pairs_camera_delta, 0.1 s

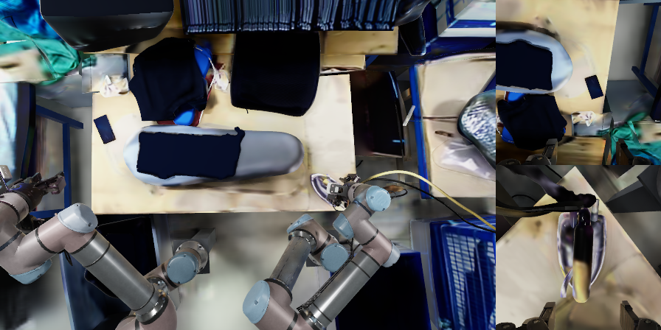R 360 90 1327, -17 -6 98, -63 77 -6, 66. L -586 32 965, -4 -40 92, -100 5 -2, 62. Camera 1543, 0 -7 -100

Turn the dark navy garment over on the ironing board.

R: position x=-16 y=-11 z=-19 rotation rx=+0.1 ry=-0.1 rz=+0.0 grip=-4 | L: position x=+0 y=+0 z=+0 grip=-1
